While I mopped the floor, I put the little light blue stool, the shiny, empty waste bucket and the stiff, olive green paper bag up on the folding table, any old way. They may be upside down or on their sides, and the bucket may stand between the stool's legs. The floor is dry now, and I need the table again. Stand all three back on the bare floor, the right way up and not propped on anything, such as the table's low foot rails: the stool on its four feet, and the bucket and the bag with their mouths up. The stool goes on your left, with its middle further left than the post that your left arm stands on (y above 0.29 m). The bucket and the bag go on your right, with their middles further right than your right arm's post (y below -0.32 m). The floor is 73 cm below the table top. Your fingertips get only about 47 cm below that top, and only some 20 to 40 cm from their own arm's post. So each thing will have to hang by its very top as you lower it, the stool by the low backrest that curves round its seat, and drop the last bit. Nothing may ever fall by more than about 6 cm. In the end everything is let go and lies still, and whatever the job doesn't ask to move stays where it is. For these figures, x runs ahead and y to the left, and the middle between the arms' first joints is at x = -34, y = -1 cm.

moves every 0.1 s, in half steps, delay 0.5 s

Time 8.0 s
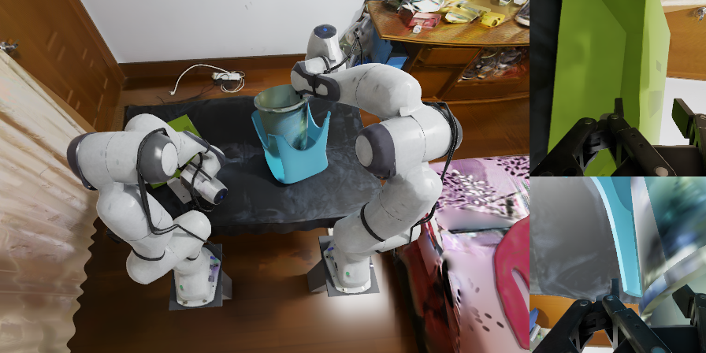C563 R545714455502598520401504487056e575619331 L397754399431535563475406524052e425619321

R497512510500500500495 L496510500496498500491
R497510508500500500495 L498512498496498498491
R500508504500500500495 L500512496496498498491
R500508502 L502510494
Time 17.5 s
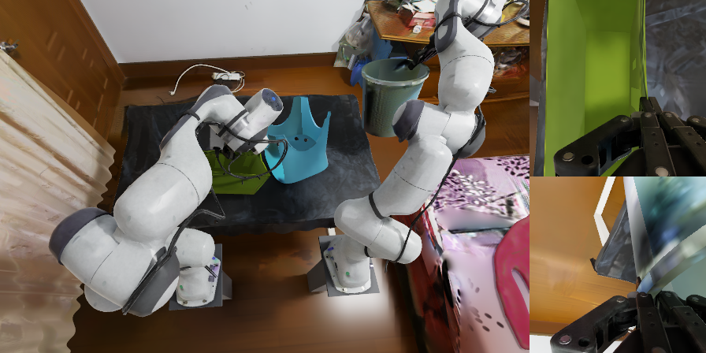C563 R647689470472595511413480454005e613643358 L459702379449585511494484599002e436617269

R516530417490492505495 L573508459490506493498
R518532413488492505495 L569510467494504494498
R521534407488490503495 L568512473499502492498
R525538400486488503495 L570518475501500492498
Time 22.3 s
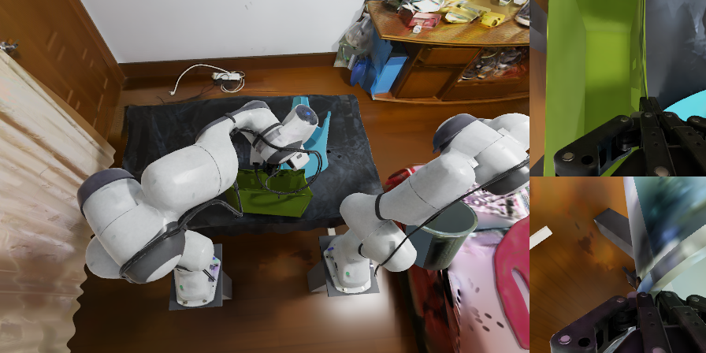C563 R678766357455582464472449419005e629636334 L499718367469595505506497600003e439615284

R474540412493490508495
R472544410493492508495
R468546409495492508495
R467552401495490508495
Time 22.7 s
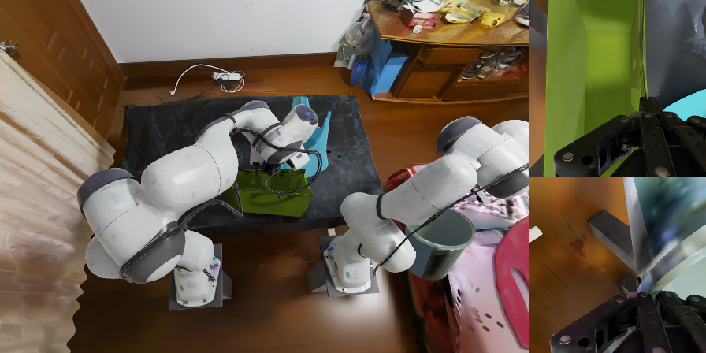C563 R677774348454580463477448417005e631637333 L499718368469595505506497600003e439615284

R468540413495492508495e508508501
R466542411495492508495e510510501
R466544411495490508495
R462552409497490508495
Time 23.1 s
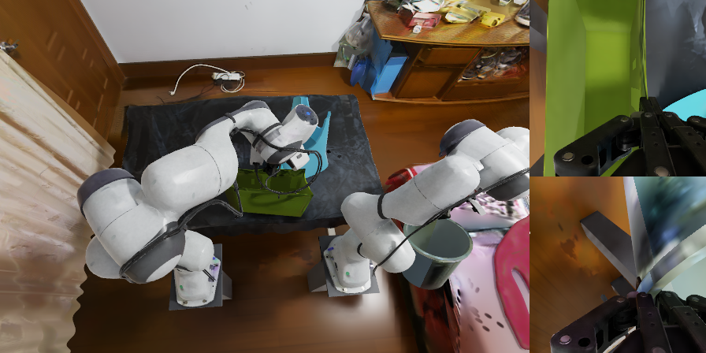C563 R675782339452579461483448416005e634640332 L499718368469595505506497600003e439615284

R464540419496492506495
R462544417498492506495
R462546413498492506495
R461552407500490506495
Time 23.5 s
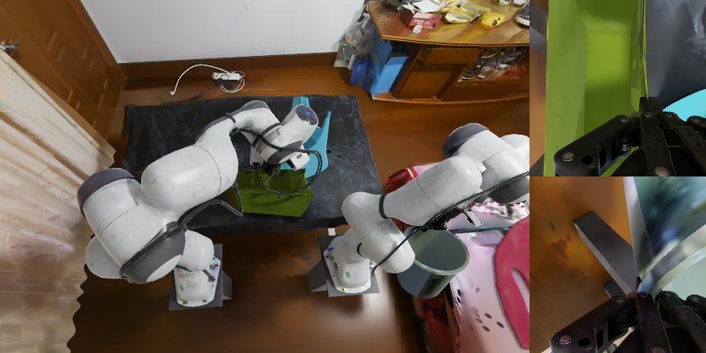C563 R673789331451578461487449415005e637642332 L499718368469595505506497600003e439615284

R464540417498492506495
R460542417500492506495
R458546417500492506495
R454552412502492506495
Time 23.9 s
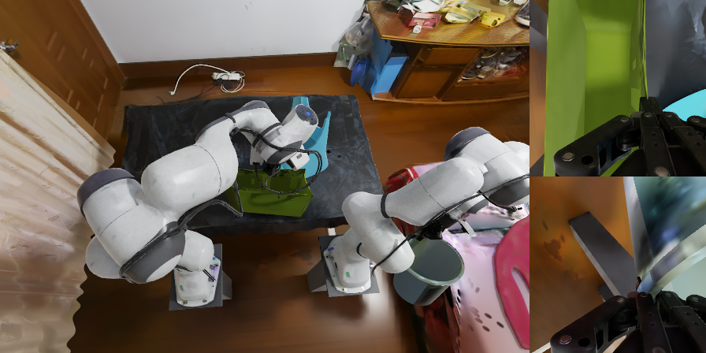C563 R670798322451578461493451413005e641646331 L499718368469595505506497600003e439615284

R457540423500494506495
R454544420500494506495e527524466
R452546420502494506495e529526460
R448552420504494506495
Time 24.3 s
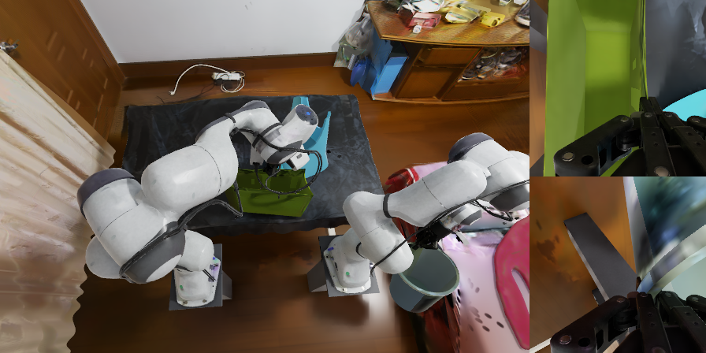C563 R668806315451578461497454411005e644650330 L499718368469595505506497600003e439615284

R449540434504496506495
R445544434504496506495
R443548436504496506495e526532450
R441554434506496506495e528538442
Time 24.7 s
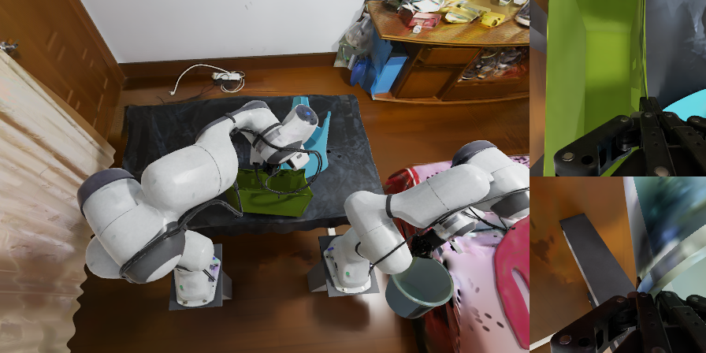C563 R664816306451578462502457410005e649656327 L499718368469595505506497600003e439615284

R446542442504498506495
R444546442504502504495
R444550440504500504495
R442556440506498504495e523550437
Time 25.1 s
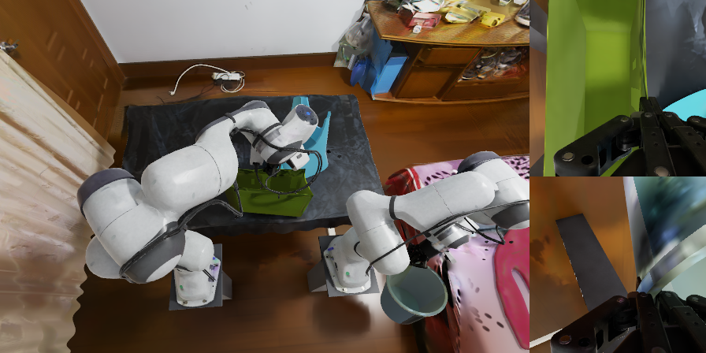C563 R661825298450579464505461408005e654662322 L499718368469595505506497600003e439615284

R450546444504498504495e518542439
R448550444504502504495
R446556446504506504495
R440562444504504504495
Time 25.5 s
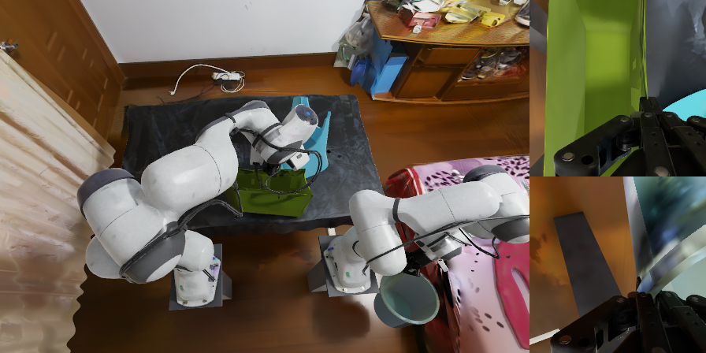C563 R655833292449580467506466406005e658668315 L499718368469595505506497600003e439615284

R445550454e510552445
R441554452502502506495e506556442
R441558450502504504495
R438564449502506504495
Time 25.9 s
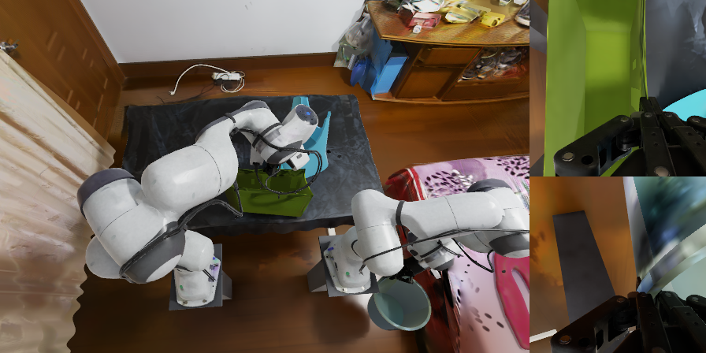C563 R650842286449581471508471405005e661676307 L499718368469595505506497600003e439615284

R443550458502506504495
R437554457500504504495e496558446
R435556455502504504495e492562443
R429562453502506502495
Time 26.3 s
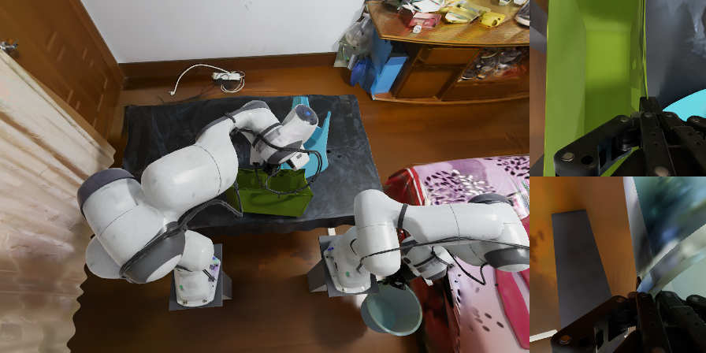C563 R644852281448581474508474404005e662684300 L499718368469595505506497600003e439615284

R437550461500508502495
R433554461500508504495
R429558461500506504495e481564453
R425564458500506504495e476570448
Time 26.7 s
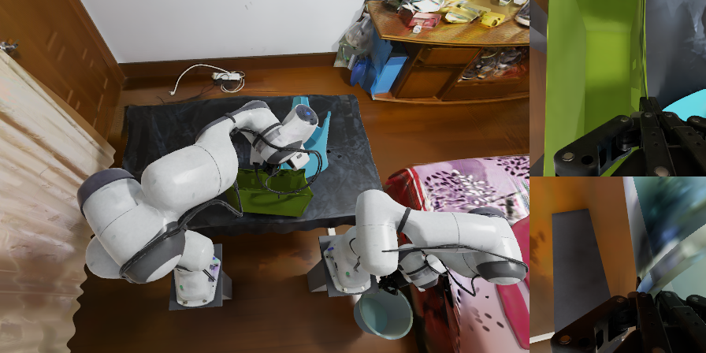C563 R639861277447582478506478403005e663694292 L499718368469595505506497600003e439615284

R433550461498506502495
R429554463498508502495
R426558465498508502495
R422560464498508504495e465568457
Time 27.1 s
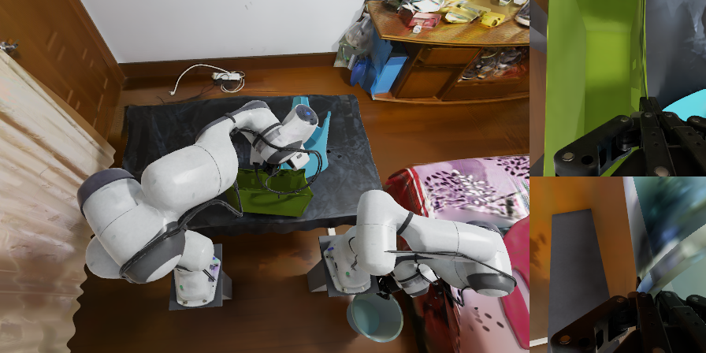C563 R632871274446583483502481402005e661703285 L499718368469595505506497600003e439615284

R430550467498506504495e467558457
R432546467500506504495
R438538469500506504495
R444532474500504506495
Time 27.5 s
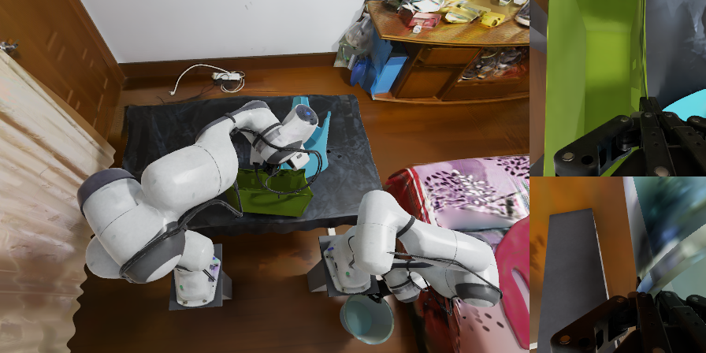C563 R626880271446583487499483401005e657713279 L499718368469595505506497600003e439615284

R450524476500502506495
R451518480500500506495e470524466
R453512481500500506495e473518464
R453508483499502508495
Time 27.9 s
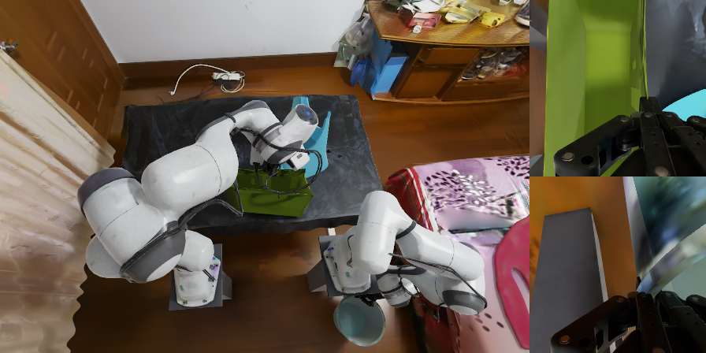C563 R620889269446583489496485401005e653722274 L500718368469595505506497600003e439615284

R453504481499504508495
R453504483497502510495
R453502485499500510495
R455500487499498510495e471504458
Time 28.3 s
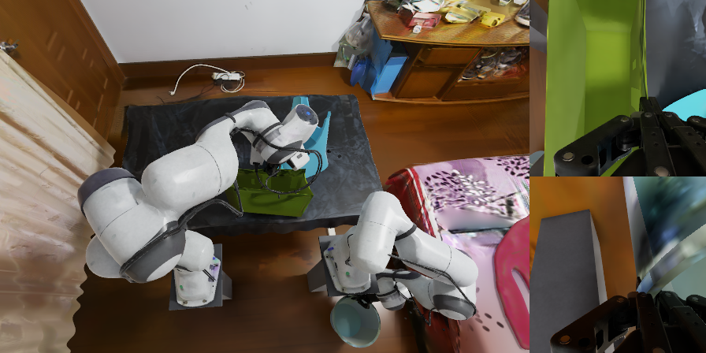C563 R617895267446584491495486401005e649727270 L500718368469595505506497600002e439615284

R459494491499498508495e475500460
R461492489497502508495
R463490489495502508495
R462488493495500510495e502496498
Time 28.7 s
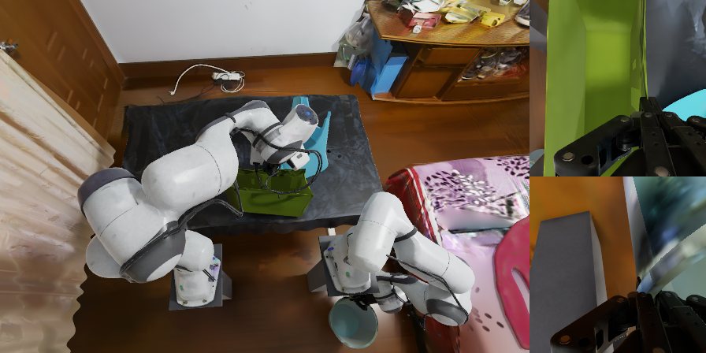C563 R615897266446584493492487401005e645730266 L500718368469595505506497600002e439615284

R464488495495500510495e508496507
R466490500495500508495
R472490502496500506495
R478492502e509494511
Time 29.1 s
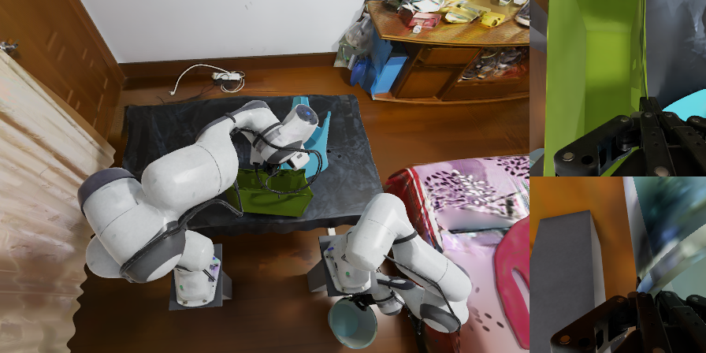C563 R614898265446584494493489401005e642731261 L500718368469595505506497600002e439615284

R488494501e509494511
R496496498e509496511
R500498494e509496511
R502498494e509496511
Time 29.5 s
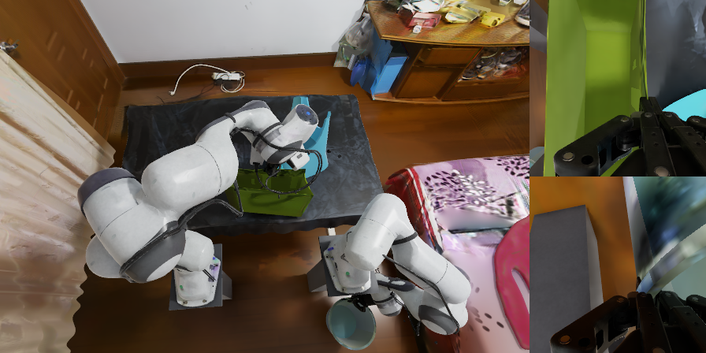C563 R612898264444582493493487401005e641731260 L500718368469595505506497600002e439615284

R502498494e509496511
R504498496e511496511
R504498496e511496511
R504498496e511496511
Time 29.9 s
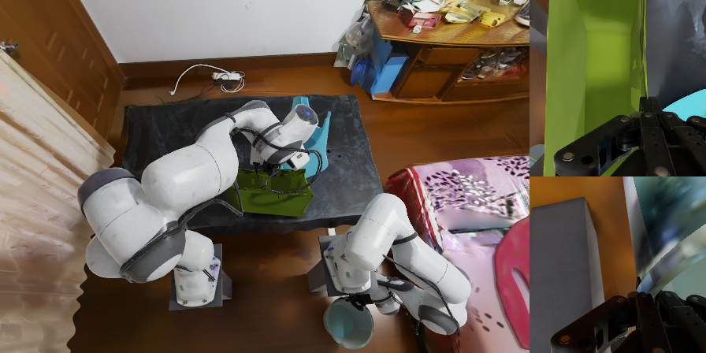C563 R609897265443582493493486401005e641731260 L500718368469595505506497600002e439615284

R504496498 L496508498
R504496498 L494514498500500498498
R502496500 L492520497
L492524497502500496498
L494528500
L494528500
L496526500
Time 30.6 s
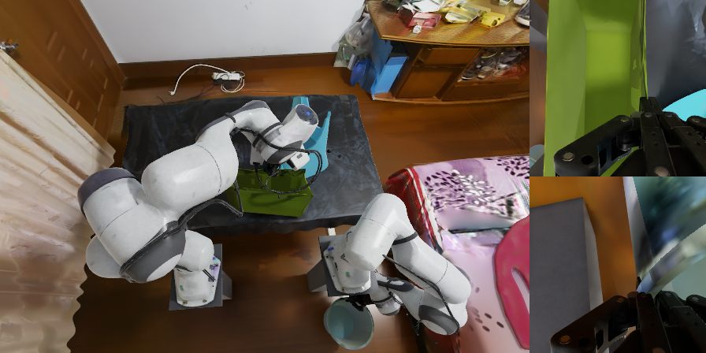C563 R610897264443582492493486401005e641730260 L500718368469595505506497600002e439615284

L496520500
L498516500
L498512500
L500510500
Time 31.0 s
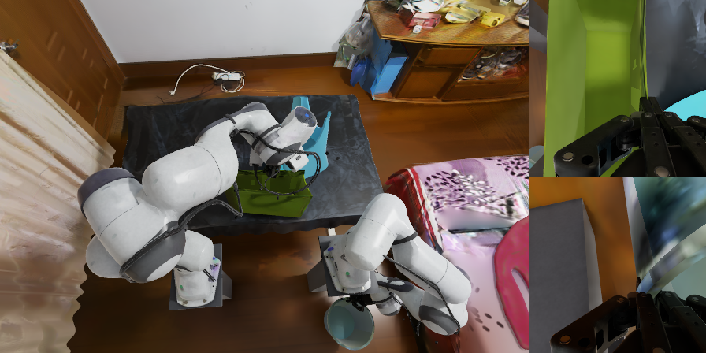C563 R610897264443582492493486401005e641730260 L499720367469595505507497600002e439615284

L500510500
L500510500
L498508500
L498506500
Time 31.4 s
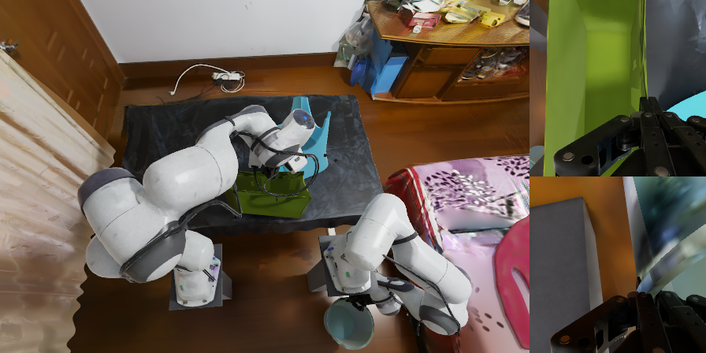C563 R610897264443582492493486401005e641730260 L499722367470595505507497600002e439615284

hold
hold
hold
hold
